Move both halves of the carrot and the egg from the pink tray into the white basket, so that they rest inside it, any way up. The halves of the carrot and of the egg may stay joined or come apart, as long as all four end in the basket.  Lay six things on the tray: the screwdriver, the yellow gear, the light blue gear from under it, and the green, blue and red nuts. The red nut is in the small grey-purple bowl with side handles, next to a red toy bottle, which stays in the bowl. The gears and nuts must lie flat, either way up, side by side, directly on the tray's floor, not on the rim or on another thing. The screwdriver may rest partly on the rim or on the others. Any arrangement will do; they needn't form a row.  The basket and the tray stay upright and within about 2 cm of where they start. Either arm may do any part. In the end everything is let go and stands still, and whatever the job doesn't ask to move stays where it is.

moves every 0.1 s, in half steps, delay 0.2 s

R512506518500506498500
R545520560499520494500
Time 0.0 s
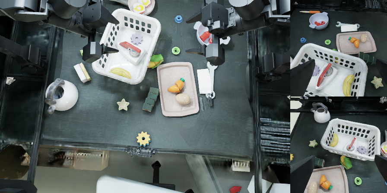C578 R530646324424564505505499600086 L482653327574567500500500400087

R586534602497538492500
R613546613497546490500
R609546593495542489500
R577534556497530492500
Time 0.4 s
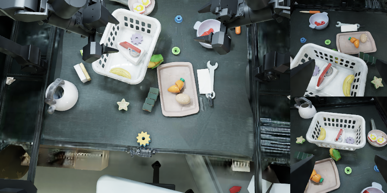C578 R545652340430568520527499596086 L482653327574567500500500400087

R534514520498512498500
R508502503
hold
hold
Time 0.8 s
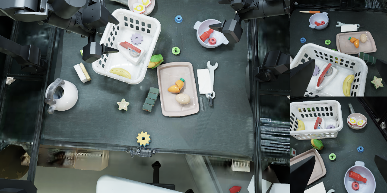C578 R555656347435571527539500592086 L482653327574567500500500400087

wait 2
L504500499
L519502496502500502500
L537502493503502504500
L556506487505502505500
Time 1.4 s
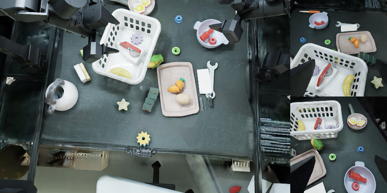C578 R555656347435571527538500592086 L483654327574567500500500400087

L571512481507502507500
L584520474507502507500
L595530468509502509500
L602542461511502509500
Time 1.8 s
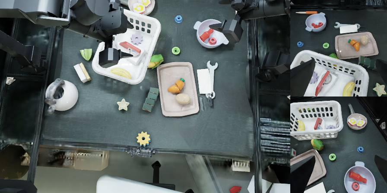C578 R555656347435571527538500592086 L496657323570571501498504400087

L607554453511504509500
L604570447511504511500
L598580442513504510500
L590588439513504510500
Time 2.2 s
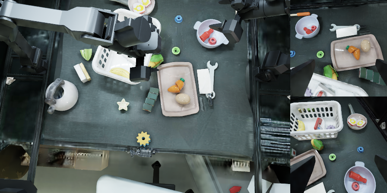C578 R555656347435571527538500592086 L517669314565576505494512401087

L580594440513504508500
L570594440511504507500
L555592445511504505500
L545584451509504505500
